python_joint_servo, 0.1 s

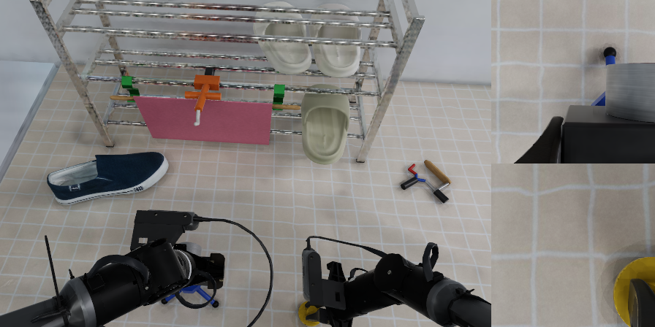R joints 24 93 -37 45 36 -102, 203 -100 25, -1 46 -89, 100 3 0, 16. L joints -49 79 -51 21 54 -60, 234 135 117, 34 2 -94, 2 -100 -1, 91. Camera 10 11 764, 58 5 -81, 8 -100 0
right.servo_j([0.420, 1.628, -0.642, 0.783, 0.636, -1.789])
right.gripper.move(0.016)
left.servo_j([-0.856, 1.381, -0.888, 0.363, 0.938, -1.046])
left.gripper.move(0.091)

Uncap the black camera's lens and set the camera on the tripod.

right.servo_j([0.421, 1.628, -0.642, 0.783, 0.635, -1.789])
right.gripper.move(0.000)
left.gripper.move(0.050)
